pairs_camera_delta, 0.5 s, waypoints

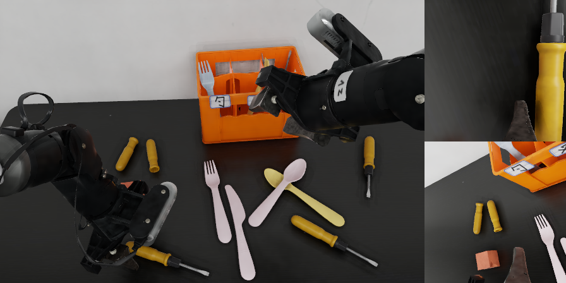R 83 -38 487, -44 4 90, 81 45 37, 54. L -115 166 572, 28 71 65, -37 70 -61, 44. Camera 557, -4 -66 -75

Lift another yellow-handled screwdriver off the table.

R: grip=+1 | L: position x=+2 y=+7 z=+11 rotation rx=+0.0 ry=-0.1 rz=-0.3 grip=-44
